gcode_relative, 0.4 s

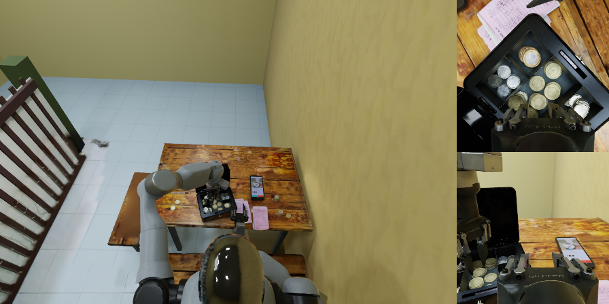R 501 -56 122, 95 -1 -30, -1 -100 0, 39. L 558 90 49, 1 0 -100, -89 46 0, 34. Camera -117 16 1252, 66 0 -75, 3 -100 3

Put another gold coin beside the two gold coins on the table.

T1 G91 G1 X0.0 Y0.0 Z0.0 A0.0 B0.0 C0.0 S39.6
T2 G91 G1 X-0.5 Y-0.3 Z-3.4 A-0.1 B0.2 C0.1 S33.1
